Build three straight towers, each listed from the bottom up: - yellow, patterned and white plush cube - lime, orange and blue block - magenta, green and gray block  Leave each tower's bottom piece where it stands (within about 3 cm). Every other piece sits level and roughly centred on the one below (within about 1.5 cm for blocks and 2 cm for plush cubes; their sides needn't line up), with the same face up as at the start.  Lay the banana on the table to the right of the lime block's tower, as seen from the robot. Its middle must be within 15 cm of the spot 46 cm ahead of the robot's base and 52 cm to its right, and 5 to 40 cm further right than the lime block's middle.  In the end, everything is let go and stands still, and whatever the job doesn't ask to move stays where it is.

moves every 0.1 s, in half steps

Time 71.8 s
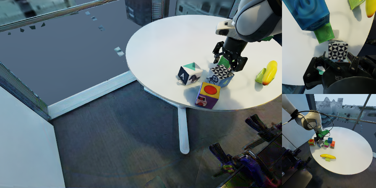C551 R590613370500600499535499406088e615466291

R502488487
R500492491
R497498495
R496502500
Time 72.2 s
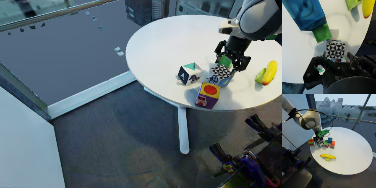C551 R590611368499600499536500407088e616464289

R496504502
R497504504
R498504505
R500504504
R500504504
R498504505
R497504504
R497504504
R497504504
R498504505
R498504505
R498504505
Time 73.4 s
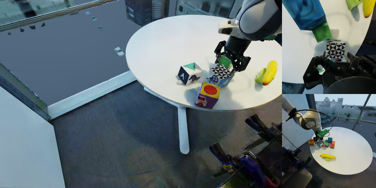C551 R590611369499600499536500407088e616464290

R499502503
hold
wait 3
R500506500
R500512500
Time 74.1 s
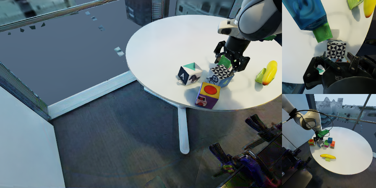C551 R590612369499600499536500407088e616465290

R500518500
R501514502
R501516502
R501516502
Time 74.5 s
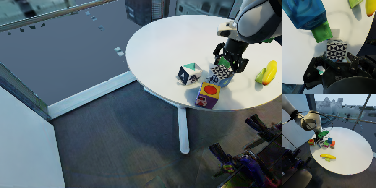C551 R590614369499600499536499407088e616466291

R501518502
R502522504
R504522503
R504522503
